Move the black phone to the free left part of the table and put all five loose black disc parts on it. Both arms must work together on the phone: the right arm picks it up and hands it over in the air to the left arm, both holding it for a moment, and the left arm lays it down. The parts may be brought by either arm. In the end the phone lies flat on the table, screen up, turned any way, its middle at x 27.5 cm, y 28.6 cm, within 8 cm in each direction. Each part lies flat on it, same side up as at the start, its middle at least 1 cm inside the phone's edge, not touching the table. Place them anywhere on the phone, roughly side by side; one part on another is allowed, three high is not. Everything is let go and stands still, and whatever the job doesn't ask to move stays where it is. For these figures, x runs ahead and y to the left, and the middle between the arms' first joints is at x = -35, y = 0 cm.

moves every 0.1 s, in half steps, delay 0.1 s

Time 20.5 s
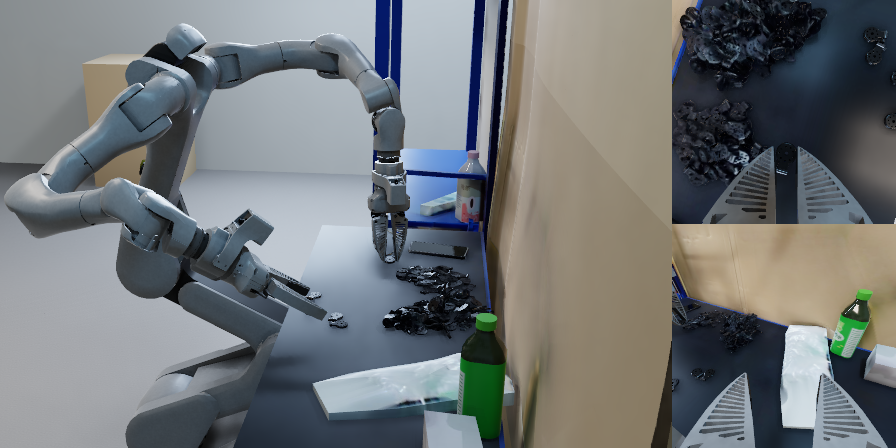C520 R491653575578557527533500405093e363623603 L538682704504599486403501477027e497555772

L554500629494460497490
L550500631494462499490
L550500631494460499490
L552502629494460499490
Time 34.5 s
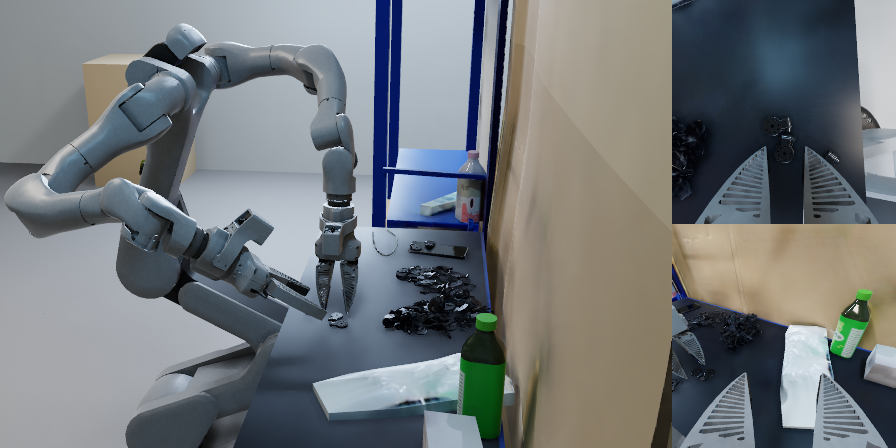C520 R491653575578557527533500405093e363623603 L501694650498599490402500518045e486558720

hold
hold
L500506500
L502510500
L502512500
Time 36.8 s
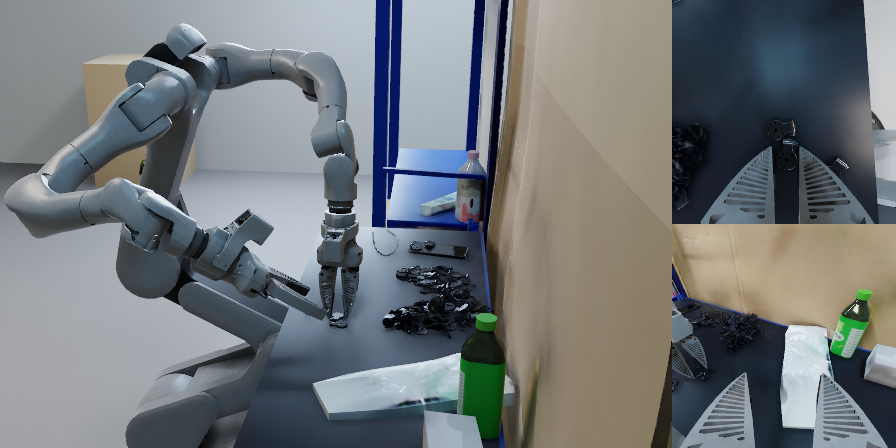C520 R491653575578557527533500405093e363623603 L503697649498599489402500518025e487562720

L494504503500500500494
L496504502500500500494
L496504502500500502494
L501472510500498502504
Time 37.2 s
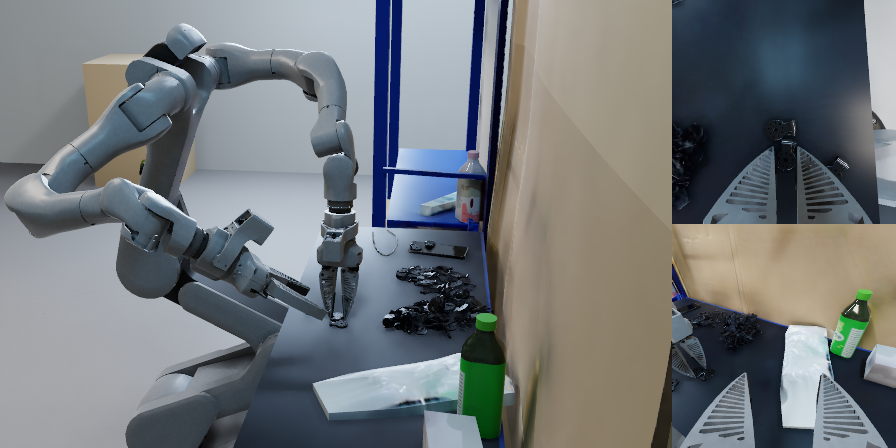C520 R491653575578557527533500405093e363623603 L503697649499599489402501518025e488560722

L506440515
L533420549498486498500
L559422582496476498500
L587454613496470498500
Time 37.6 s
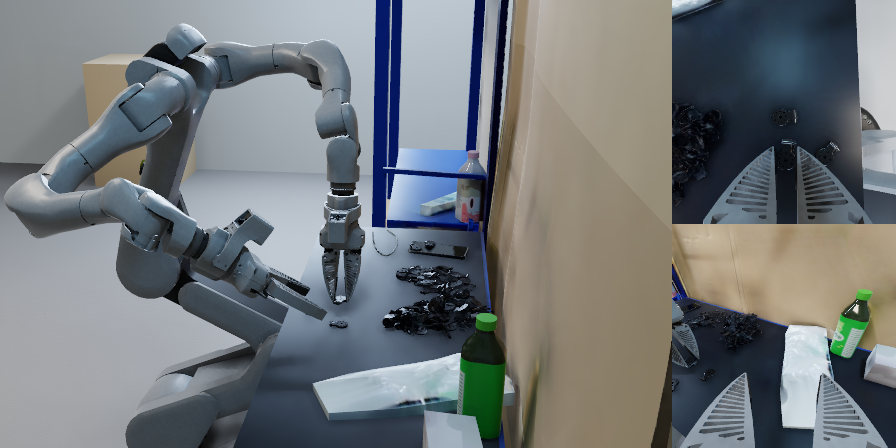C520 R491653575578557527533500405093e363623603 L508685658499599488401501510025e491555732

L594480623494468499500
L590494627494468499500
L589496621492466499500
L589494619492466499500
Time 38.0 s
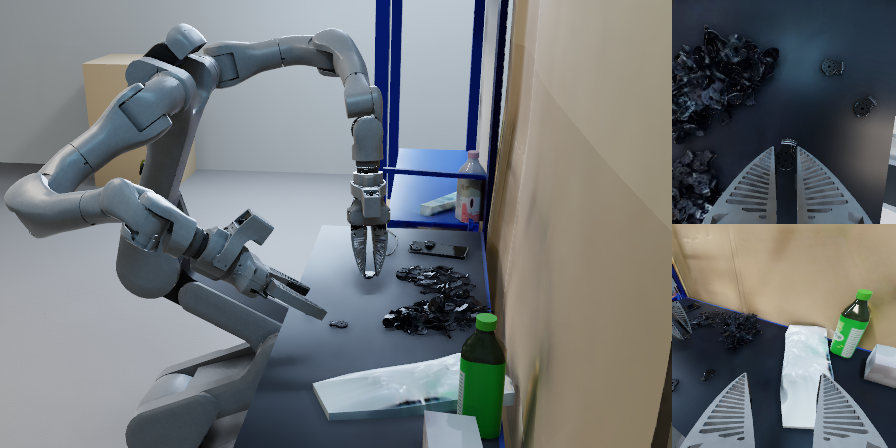C520 R491653575578557527533500405093e363623603 L526683683504599485401502488025e497551756

L589494619492466499500
L591494619492468499500
L593494619492468499500
L595492619492466497500
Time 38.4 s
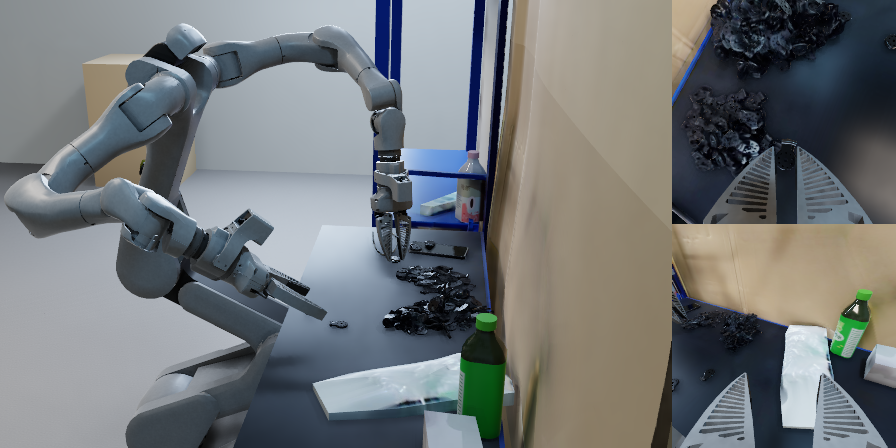C520 R491653575578557527533500405093e363623603 L541683705507598482405501469025e496552773

L597492620494466497500e484518574
L595494621494466497500e485524564
L584504628494466499500
L579518616494470499500
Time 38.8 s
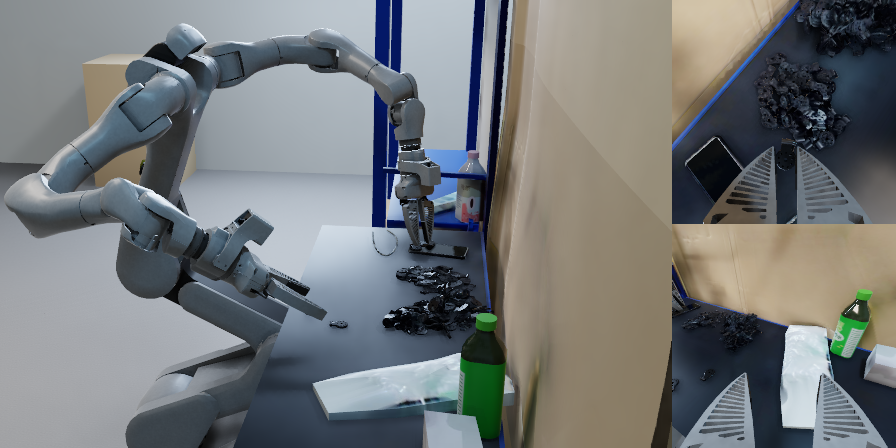C520 R491653575578557527533500405093e363623603 L562682732514597481416501445025e494556786

L577530600494476499500
L549546565496486500500
L528554535498494498500
L509540509e506534499
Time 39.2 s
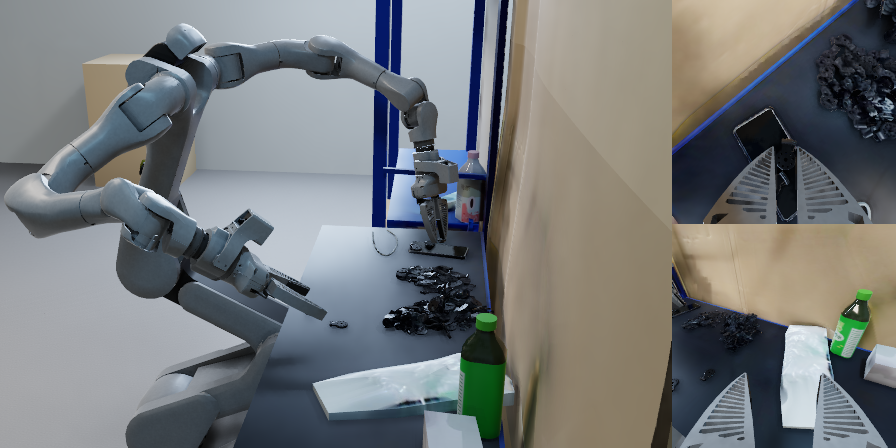C520 R491653575578557527533500405093e363623603 L573689747517597480423500436025e494560788

L502522500
L500510498
hold
L504496498
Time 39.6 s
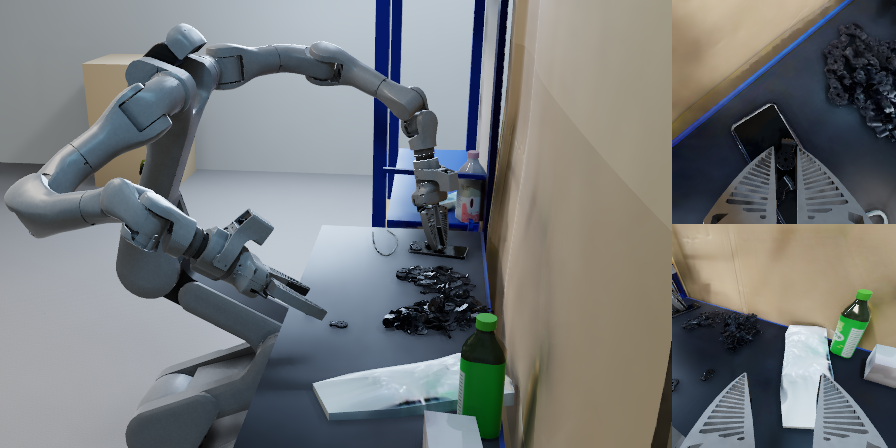C520 R491653575578557527533500405093e363623603 L573694748517597480423500436025e494564788

L504496496
L504496496
L504496496
L502498498
hold
L502498498500500500514
L502498498500500500514
L502498500500500500509
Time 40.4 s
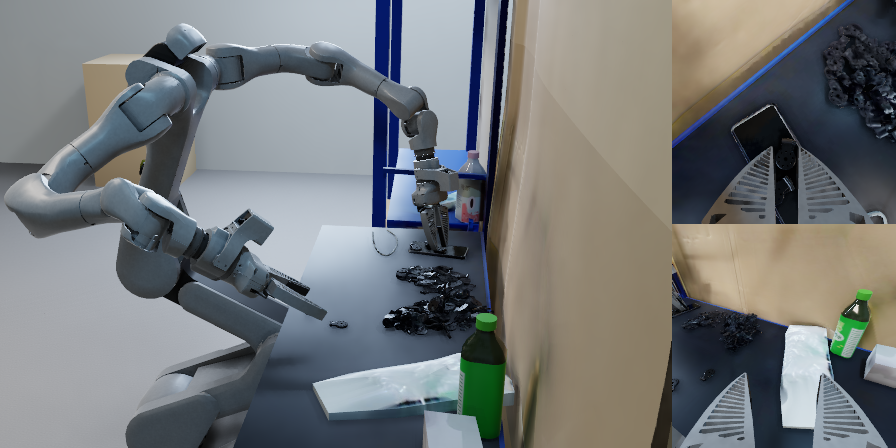C520 R491653575578557527533500405093e363623603 L573693747517596480423500436036e494563788

hold
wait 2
L491464489
L484428478
L455438432502494504500
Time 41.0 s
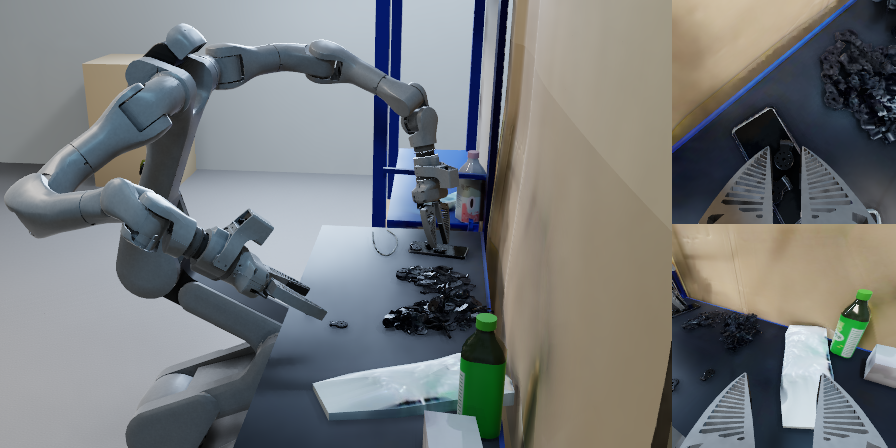C520 R491653575578557527533500405093e363623603 L572686745517596480423500437037e494562788

L431468397505490506500
L409496381505494508500e510516481
L405510381505494508500e517526470
L401518384507494509500
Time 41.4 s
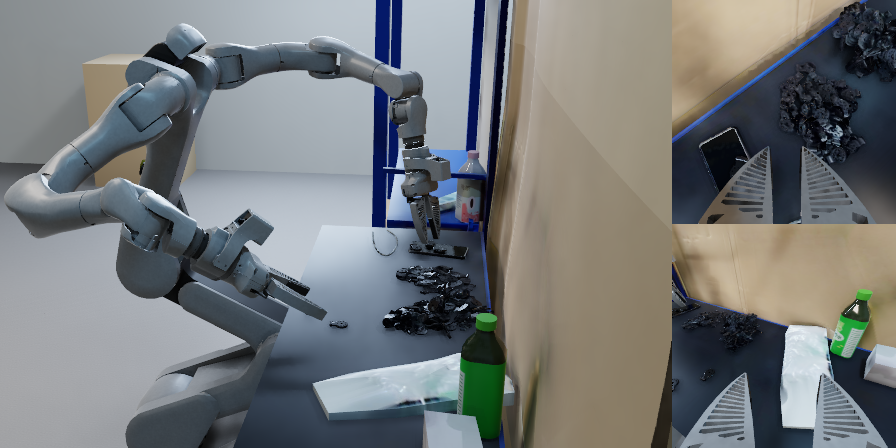C520 R491653575578557527533500405093e363623603 L562680724517597482428500431037e494559785

L407514379507494507500
L412506373505494506500
L414506370504494504500
L416504370504494504500
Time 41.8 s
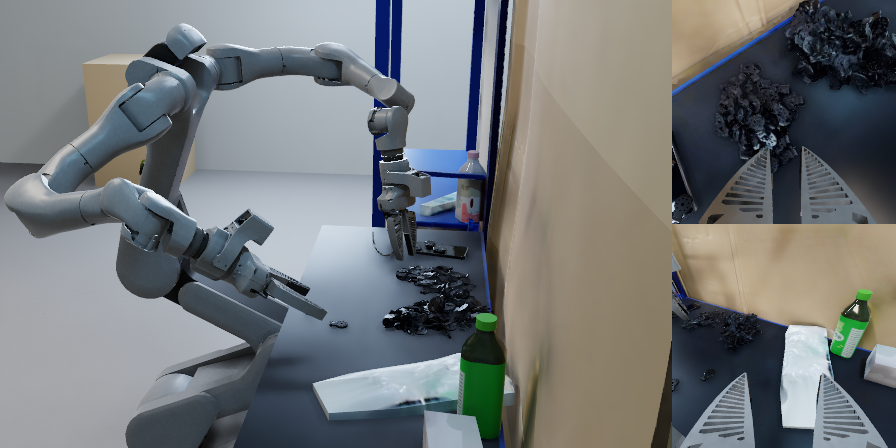C520 R491653575578557527533500405093e363623603 L544682700514598487432500426037e498562773

L416502370502492504500
L416502370502492504500
L416504372504492504500e487488377
L414508374505492506505e476490368
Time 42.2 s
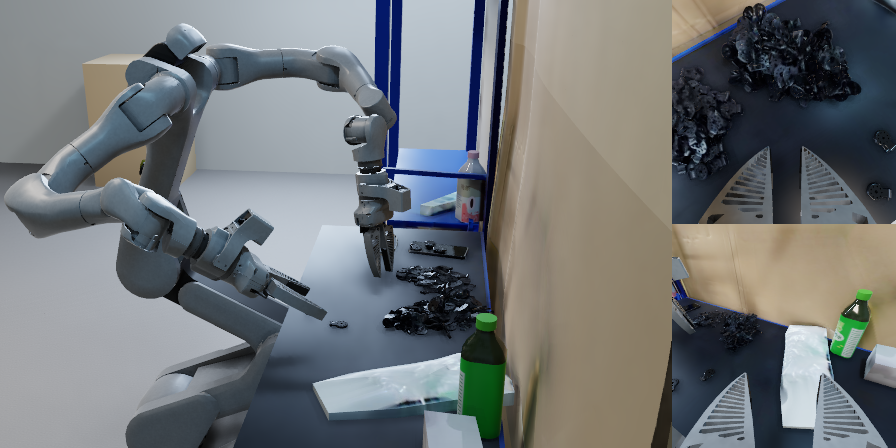C520 R491653575578557527533500405093e363623603 L524683671511599490438499421037e498562750

L422500372504492504505
L425522383504494504500
L424544391502496504500
L435556418502496504500
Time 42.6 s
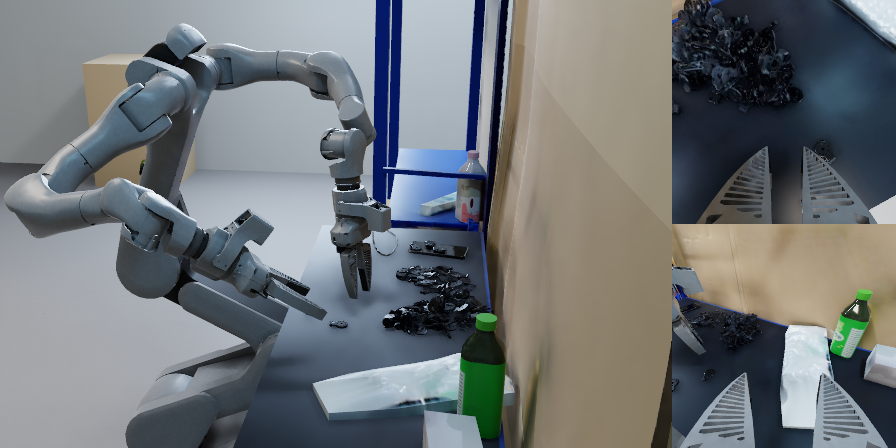C520 R491653575578557527533500405093e363623603 L512686647510599493442500418041e491564728

L447562441e454542422
L469540471e471524457
L480512486
L492504499
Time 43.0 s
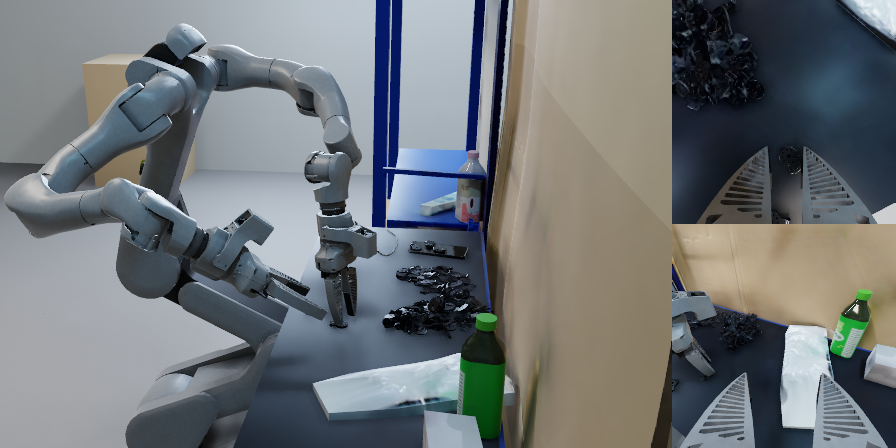C520 R491653575578557527533500405093e363623603 L506693640510599494443501418041e485570717

L494502501
L494502501
L496502500
hold
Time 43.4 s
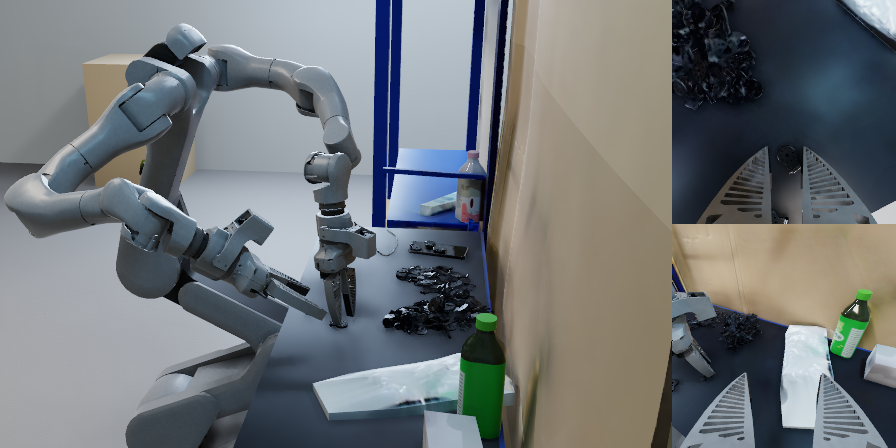C520 R491653575578557527533500405093e363623603 L505694640509599494443500418041e485570716

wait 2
L498504500
L496510500
L496512500500498502500
L500510500
L500510500
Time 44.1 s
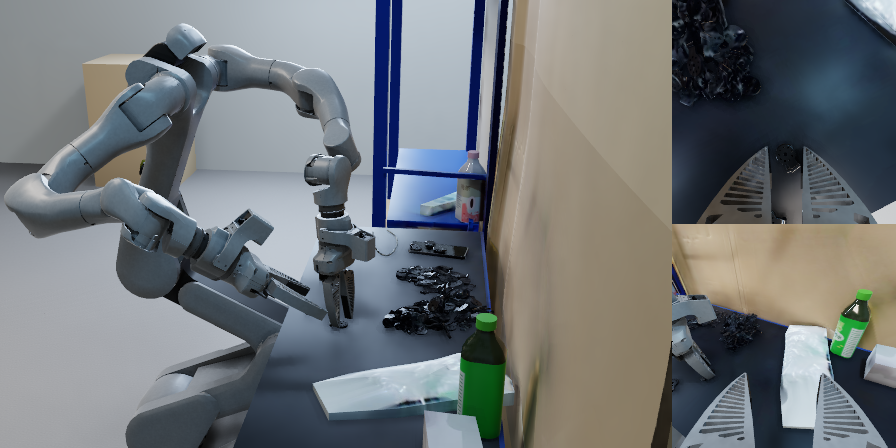C520 R491653575578557527533500405093e363623603 L505695640508599494444500417041e485571716

L498510502
L500508502
L502506502
L504506502
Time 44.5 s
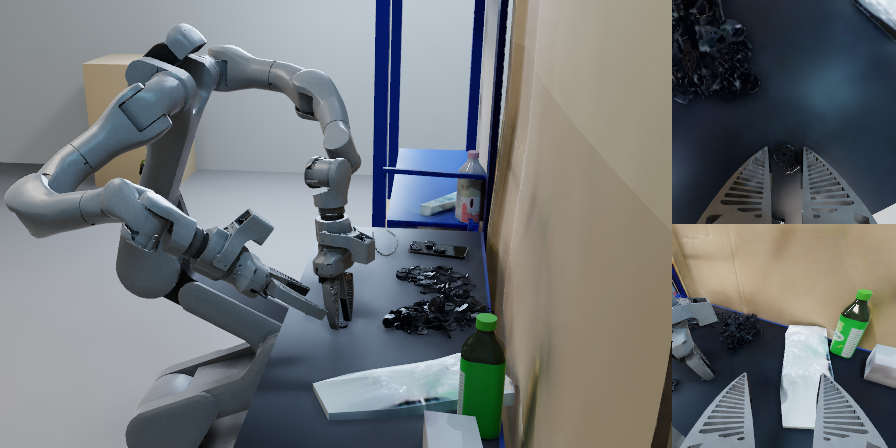C520 R491653575578557527533500405093e363623603 L504697640507600494444499417041e485572716

L504504502
L506504501
L506504501
L500500500500500500500
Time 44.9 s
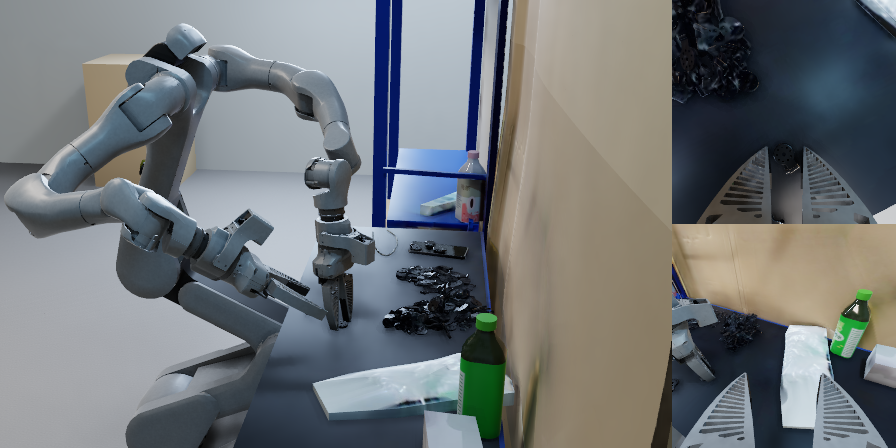C520 R491653575578557527533500405093e363623603 L504697640507600494444499417042e485572716

hold
L500498500
L500496502
hold
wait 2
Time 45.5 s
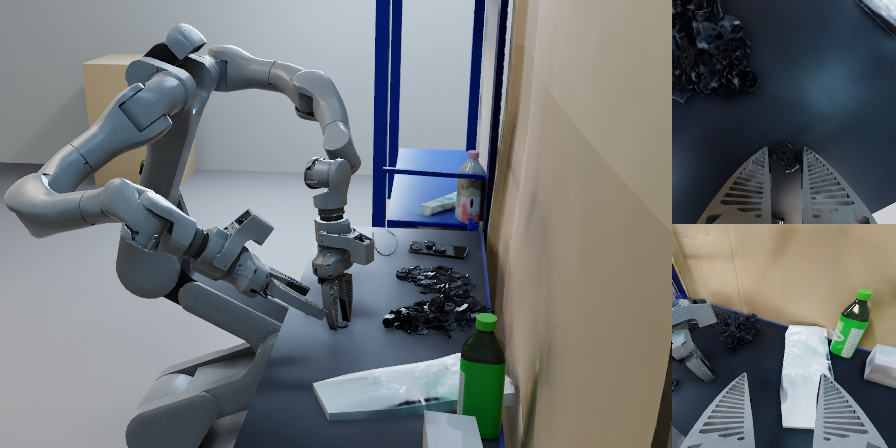C520 R491653575578557527533500405093e363623603 L503697640507600494444499417042e485572716

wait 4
L500504500
L500506500
L500506500500500500477
L502504500500500500477
L502504500500500500491
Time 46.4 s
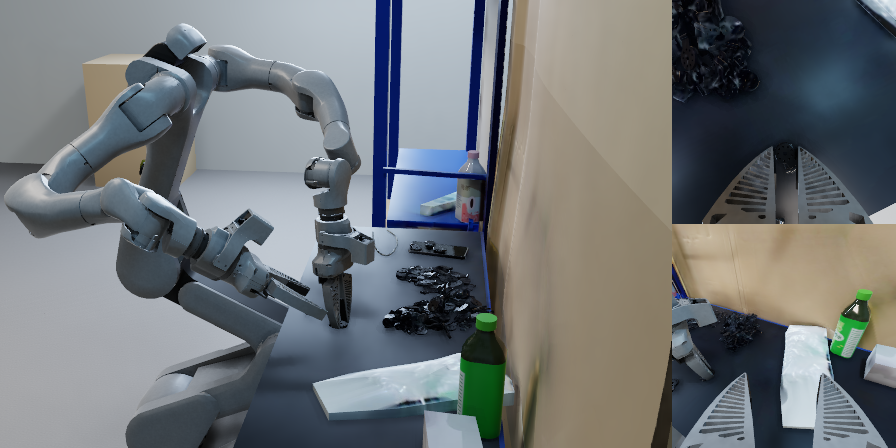C520 R491653575578557527533500405093e363623603 L504697640507600494445499417027e485572716

L500504500500500500494
L498504500500502500494
L498502500500502500494
L503470508500500500504
L510438515
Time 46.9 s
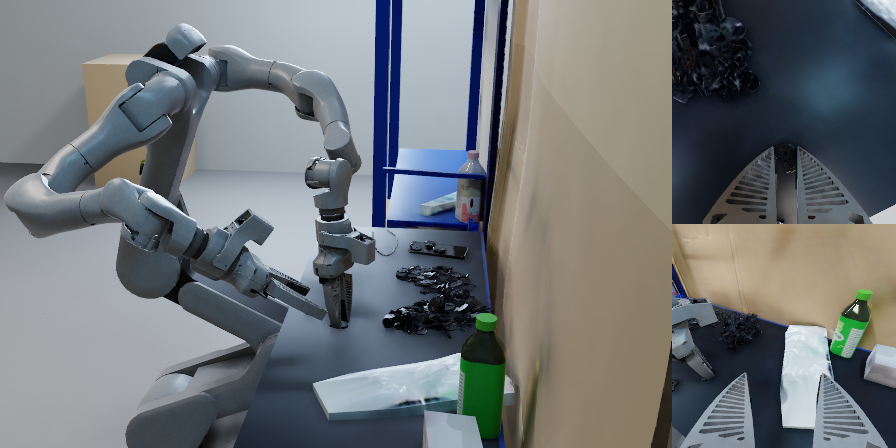C520 R491653575578557527533500405093e363623603 L503696640507600494444499417026e486571717

L544422550499494494500
L567424583497490492500
L590452613497486490500
L598480626497484490500e534448609
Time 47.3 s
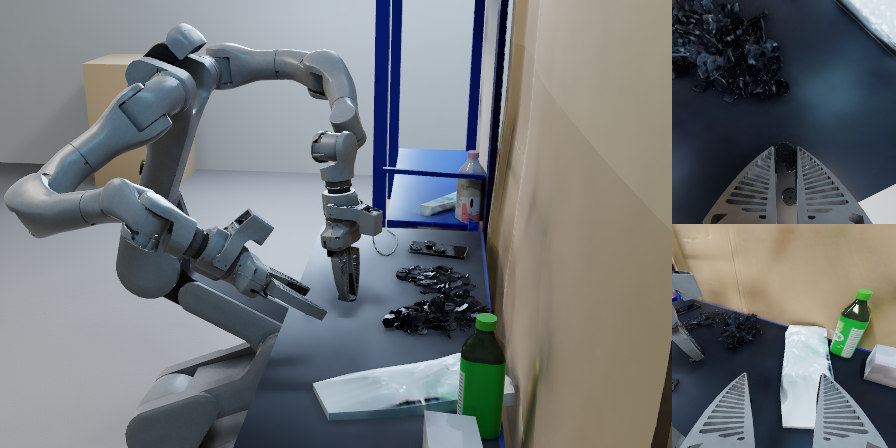C520 R491653575578557527533500405093e363623603 L513682654510599493448499414026e493559732

L600496630497486490500e523456602
L602488624497486488500
L598490626497484488500
L596494627497486490500
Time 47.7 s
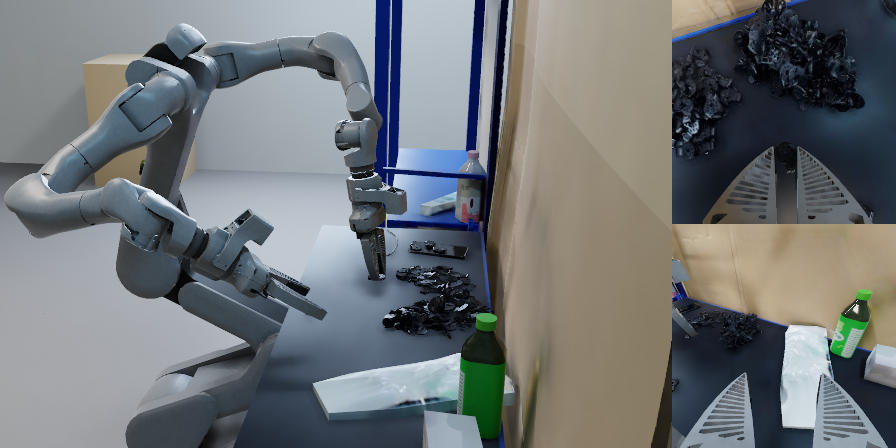C520 R491653575578557527533500405093e363623603 L529683677517598493456501410026e497553751

L594494627497486490490
L590494629497486492504
L588496629497486492500
L590496631497486492500
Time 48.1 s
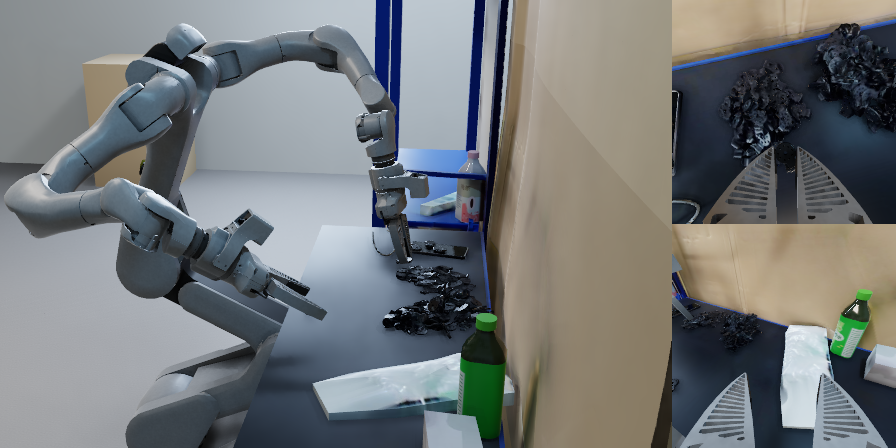C520 R491653575578557527533500405093e363623603 L547682702523597492465501406026e496551769

L592496631497486490500
L593496633497486490500
L588496631497486492500
L589496633499486492500
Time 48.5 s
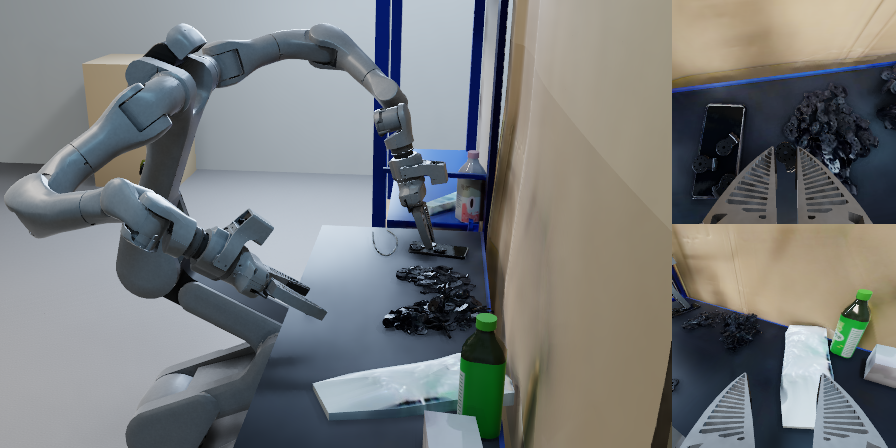C520 R491653575578557527533500405093e363623603 L566682727530595492473500404026e494552783

L582510624499488492500
L575524617499488494500e497538526
L545546584500492498500e505546513
L516566553
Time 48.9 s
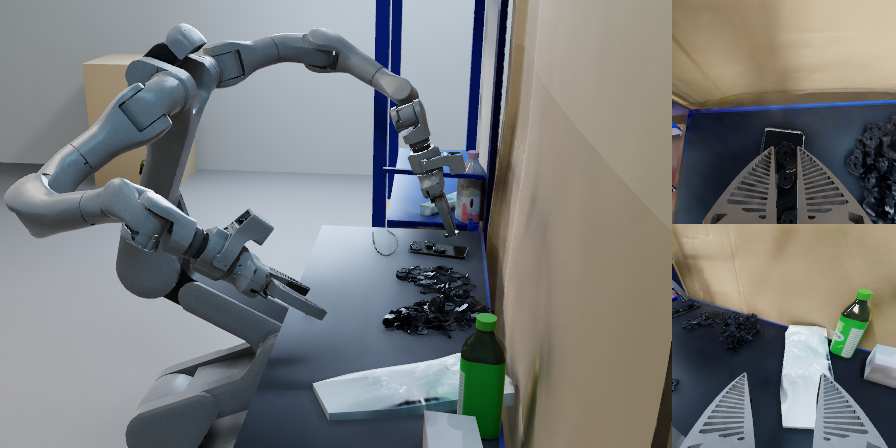C520 R491653575578557527533500405093e363623603 L584685750537593493482500402026e493557788

L503548524
L503526510
L502510504
L502504504
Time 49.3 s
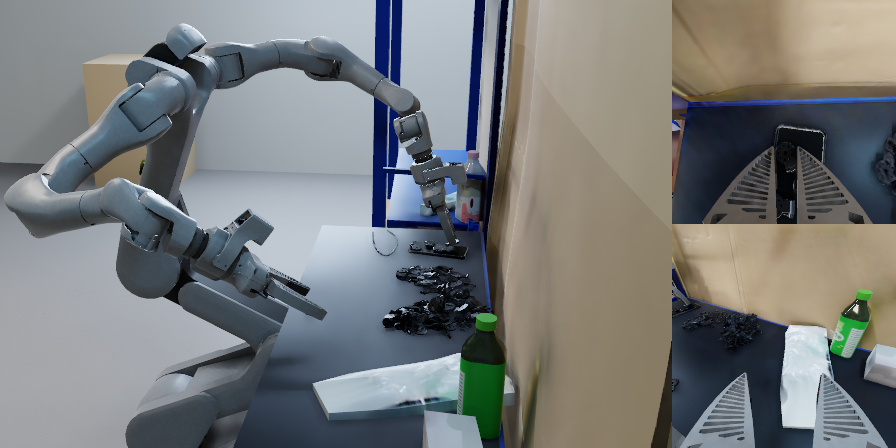C520 R491653575578557527533500405093e363623603 L583691753535593493482499402026e494561788

L503502506
L503502506
L502502504
L503500506
L502500504
hold
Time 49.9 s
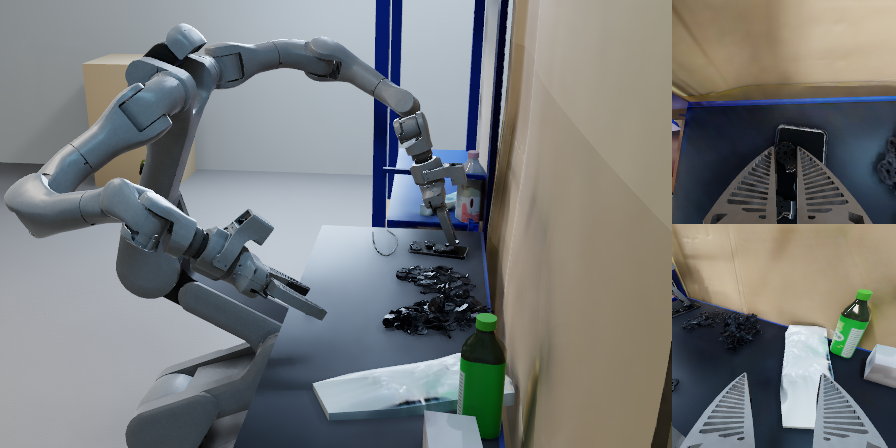C520 R491653575578557527533500405093e363623603 L584692753536593493482500402026e494561788

hold
hold
hold
L500500500500500500514
L500500500500500500514
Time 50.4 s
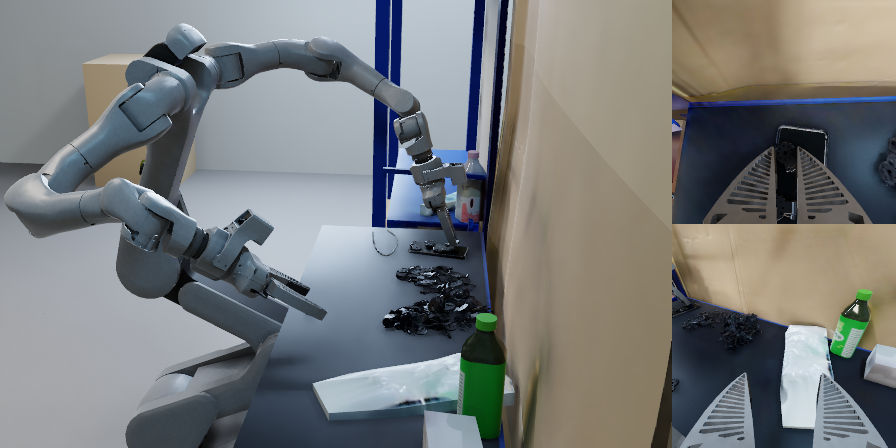C520 R491653575578557527533500405093e363623603 L584692754536593493482500402028e494561788

L500500500500500500509
hold
hold
hold
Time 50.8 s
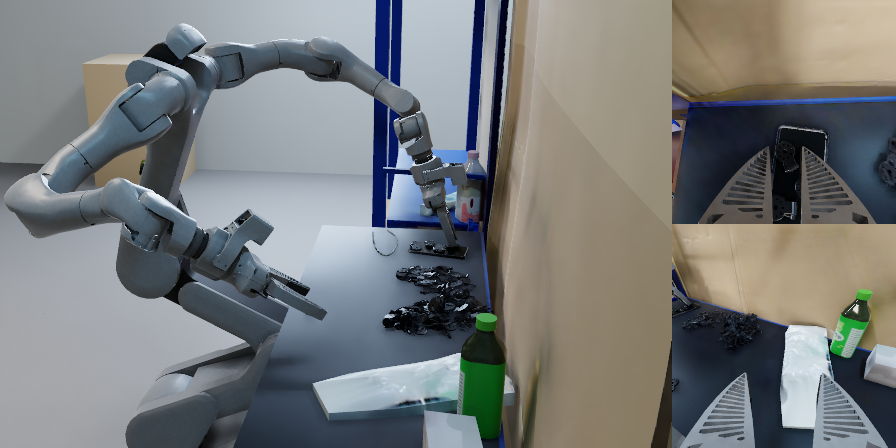C520 R491653575578557527533500405093e363623603 L584692754536593493482500402038e493561788

hold
L489466489
L480434478500502500500
L445442439500512504500
L414466411503520506500
L396486394503522508505e492496515
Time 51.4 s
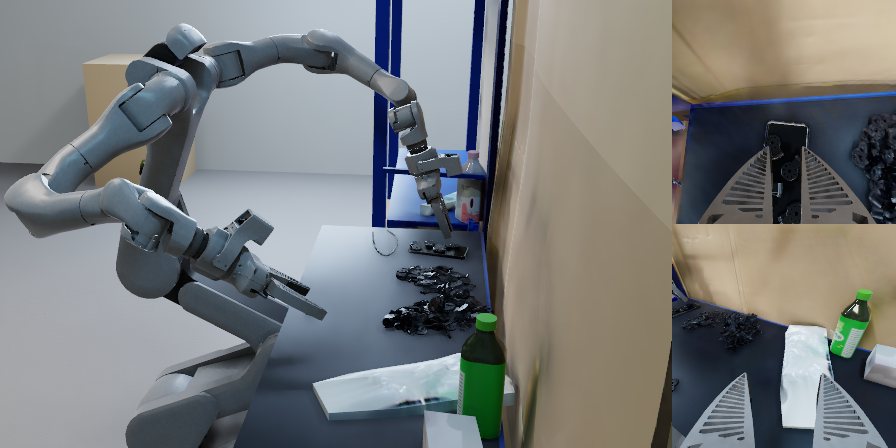C520 R491653575578557527533500405093e363623603 L574683744534594493475502403038e491556791

L398492392501522506505e497504508
L385510400501522510505
L390504395503522508500
L396498390503524506500
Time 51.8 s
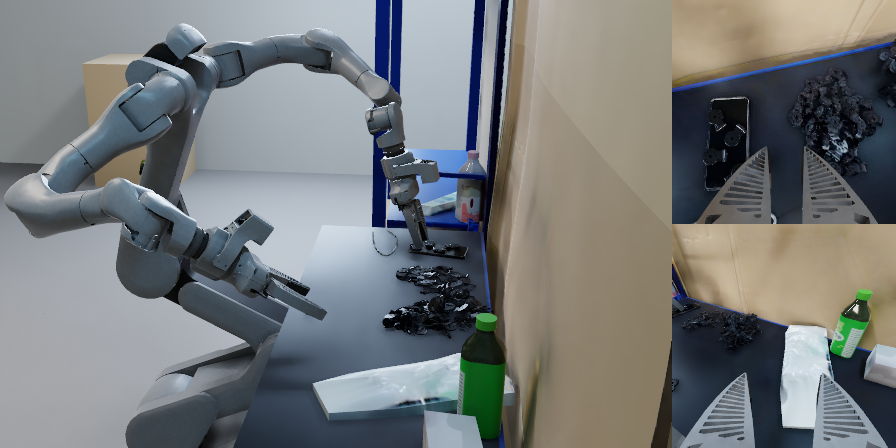C520 R491653575578557527533500405093e363623603 L554683723528595491461503408043e492555789

L396496390503524506500
L394498393503524508505
L394498391503524508505
L392500393503524508505
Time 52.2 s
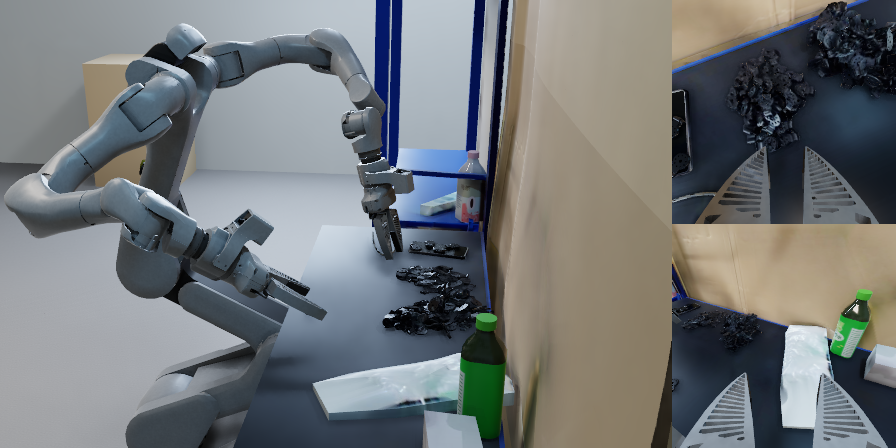C520 R491653575578557527533500405093e363623603 L534682702523597488446503416047e495554779

L390502393503524508500
L390502395503524508500e507476399
L390500395503524506500e500470387
L398496394504524504505
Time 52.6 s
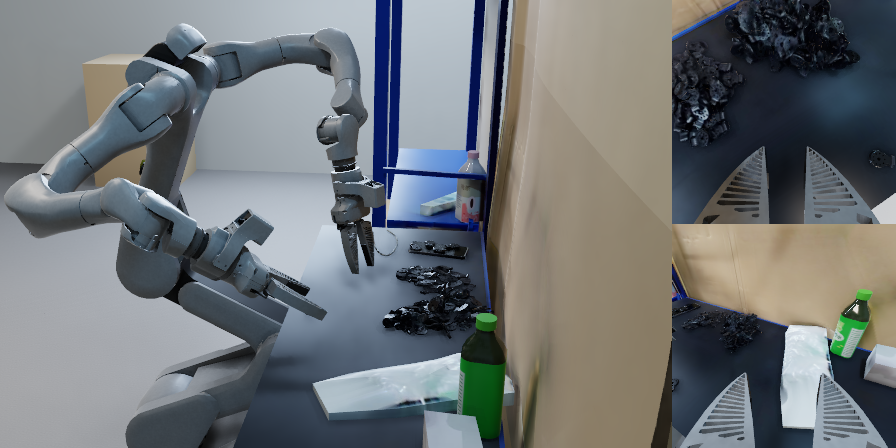C520 R491653575578557527533500405093e363623603 L513683681517598487433502426050e497552761

L394502397505522506505
L404526408503520506500
L411546417503518506500e476516392
L429552437503514506500e474512404
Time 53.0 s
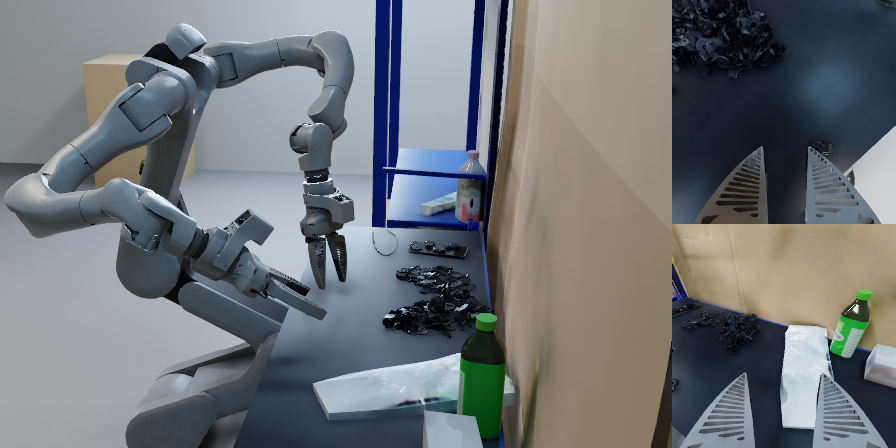C520 R491653575578557527533500405093e363623603 L495687663511599487424500436054e495553742

L449548453502510502500
L471528475
L485512492
hold
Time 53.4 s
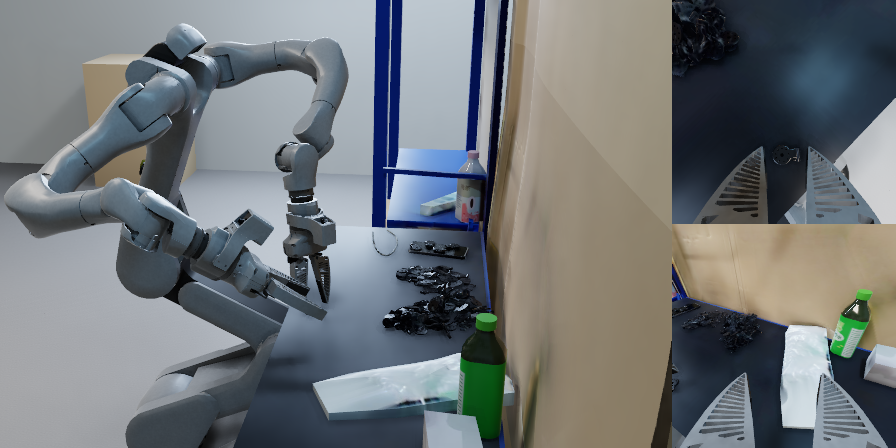C520 R491653575578557527533500405093e363623603 L488693657510599488421500439054e492556731

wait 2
L500504500
L500510502
L498512502
L496508500e491488487
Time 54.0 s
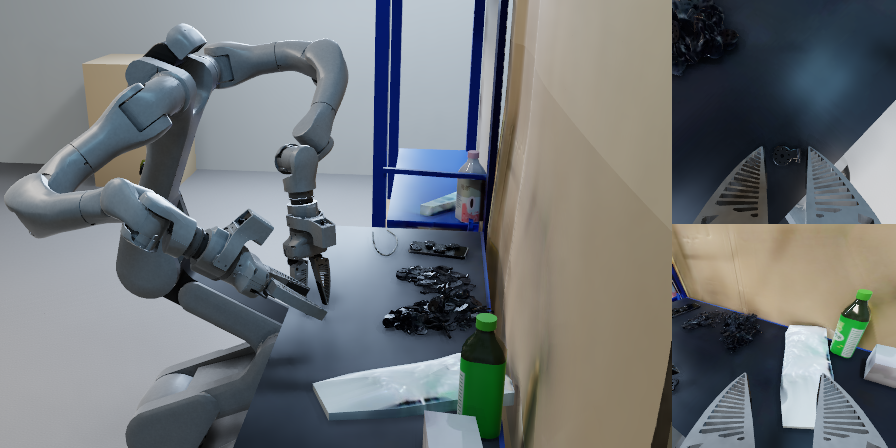C520 R491653575578557527533500405093e363623603 L488695657510599488421501439054e492556730

L498508498e488486485
L500504498
L498504500
L498502500
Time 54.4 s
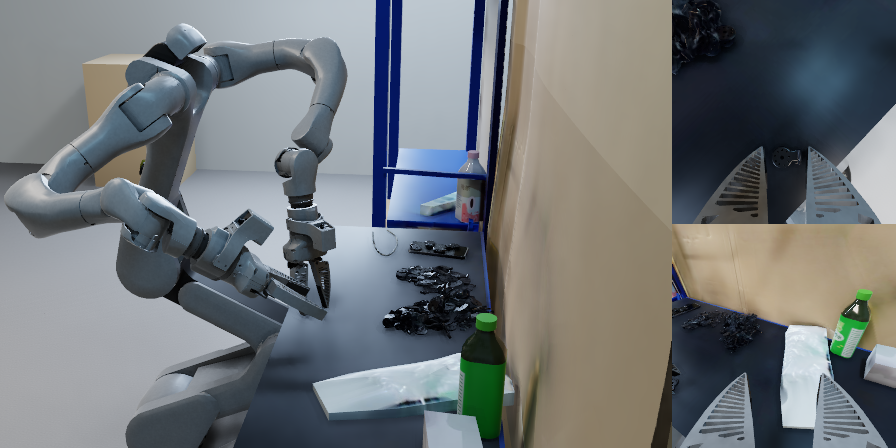C520 R491653575578557527533500405093e363623603 L489697657510599488421501439054e491556729

L496502500
L496504500
L496504500
L500500500
hold
L498498502
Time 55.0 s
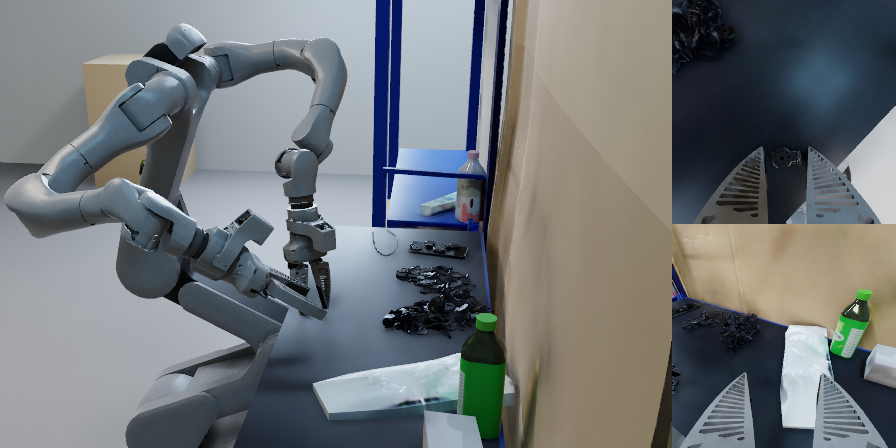C520 R491653575578557527533500405093e363623603 L489697657510599488421501439054e491556729

L496500502
L496500502
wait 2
L498502502
L498504502
L498504502500500500478
L498502502500500500477
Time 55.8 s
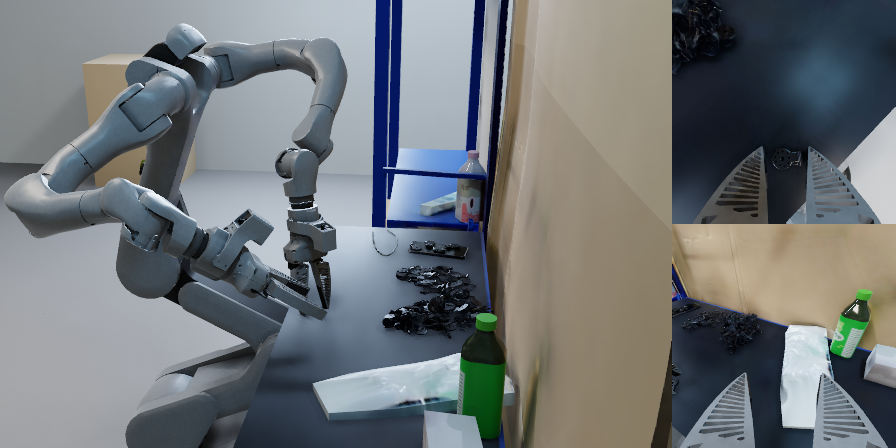C520 R491653575578557527533500405093e363623603 L489697657510599487421500439049e491556729

L500502502500500500488
L502500502500500500494
L502500502500500498494
L502500502500500498494
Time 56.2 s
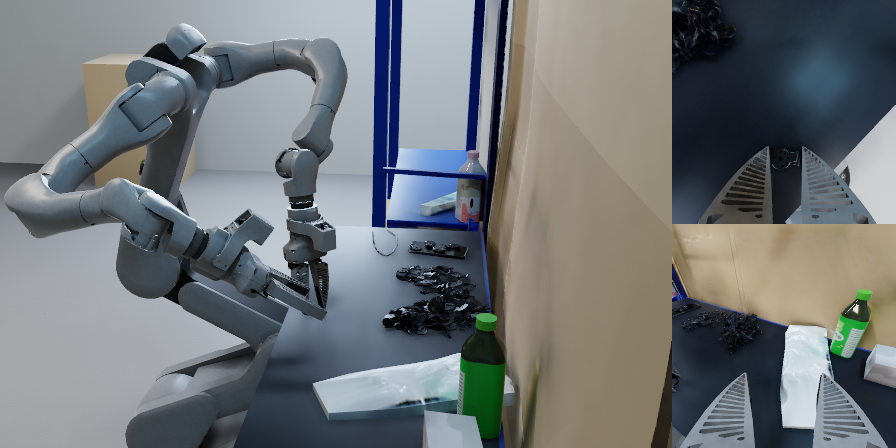C520 R491653575578557527533500405093e363623603 L488697657510599487421500439038e491555729

L507470507500500500504
L513440513
L542424536498500498500
L571422561498500496500
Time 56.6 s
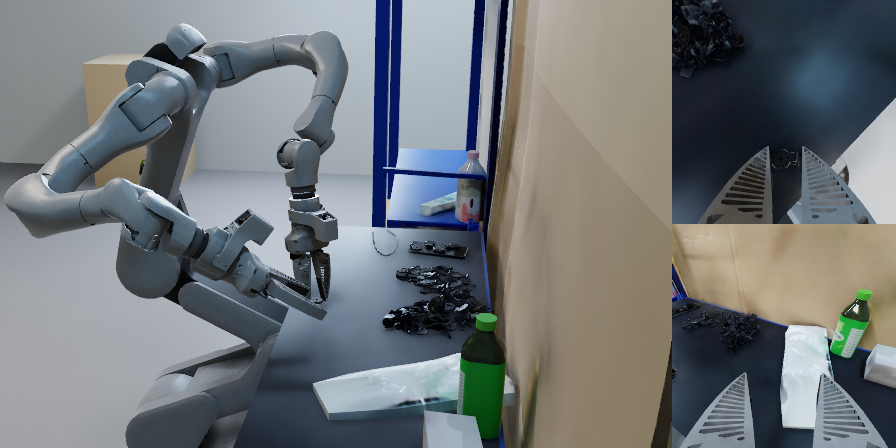C520 R491653575578557527533500405093e363623603 L492688660510599487421500439038e492550736

L597450580495500494500e510450591
L610480591493498493500
L609494599493498495500
L607494597494498497500
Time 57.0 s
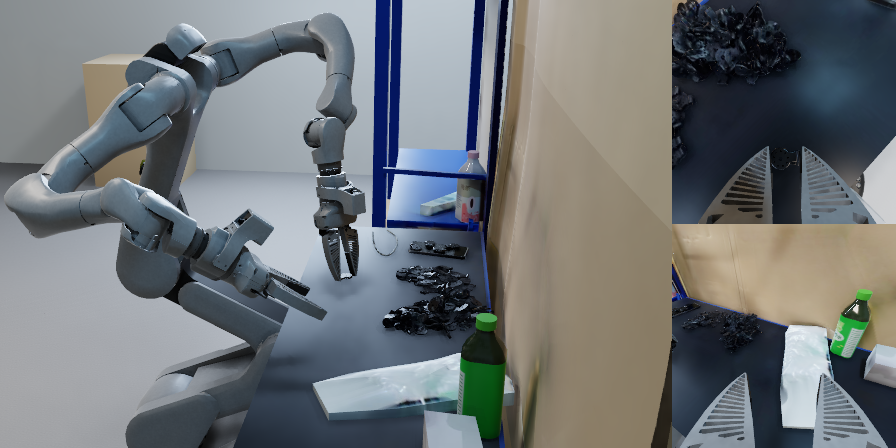C520 R491653575578557527533500405093e363623603 L510682675514598483421501439038e493543751

L607494599494498497500
L611494599493496495500e500518599
L611496599495496494500e498524593
L605502599494496499500
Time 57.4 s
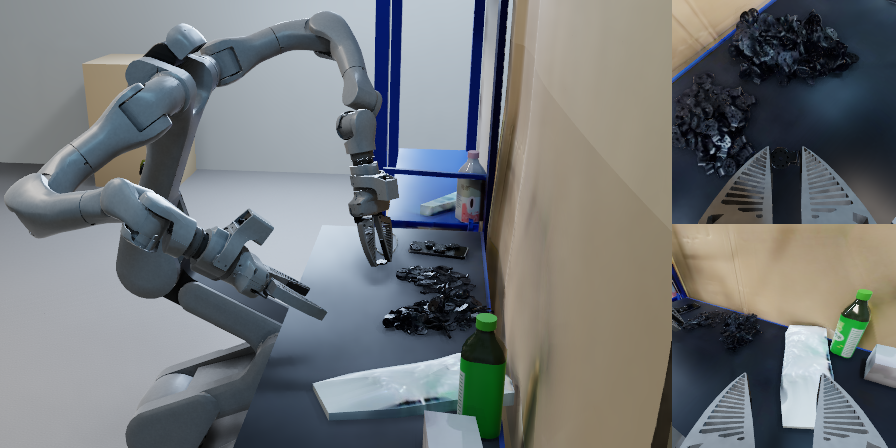C520 R491653575578557527533500405093e363623603 L535682697519596478421501439038e494544771

L605502599494496499500
L606502605496496496500
L606500603496496496500
L605500601494496497500e494530541
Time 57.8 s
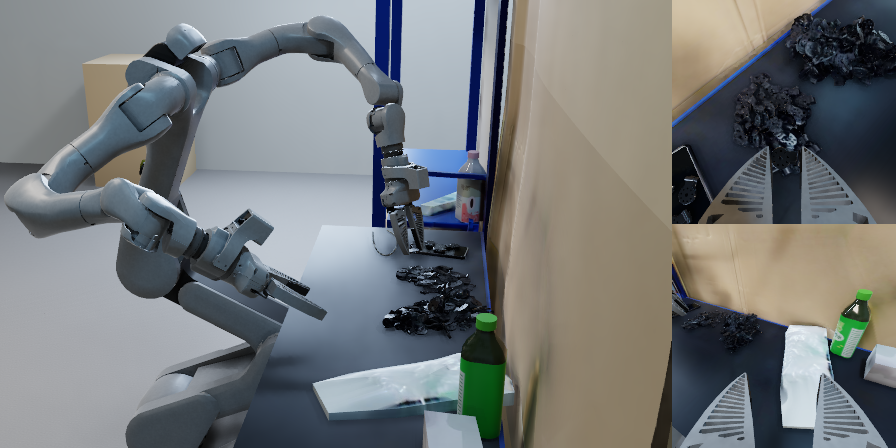C520 R491653575578557527533500405093e363623603 L554681713521594474421500438038e493547782

L607502601493496495500e499536532
L602508606494494497500
L596520590496496496500
L591532579496496496500
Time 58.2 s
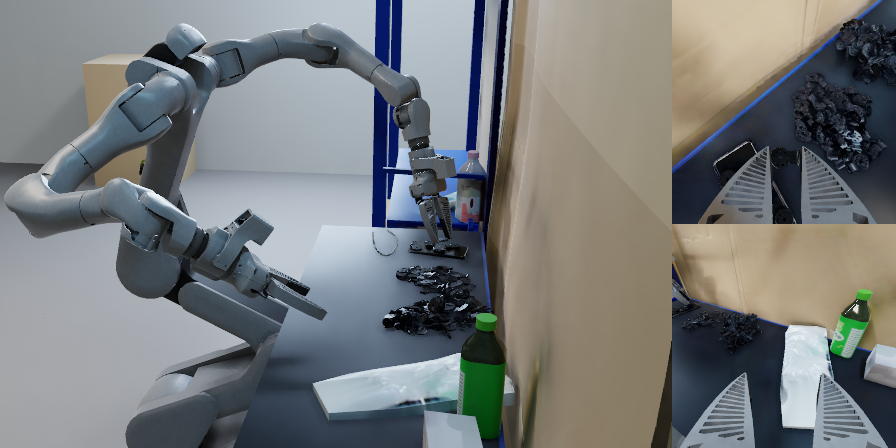C520 R491653575578557527533500405093e363623603 L575682733524592470422500437038e493553786

L557548548
L531558527
L509544509e509540491
L502526504e504524500
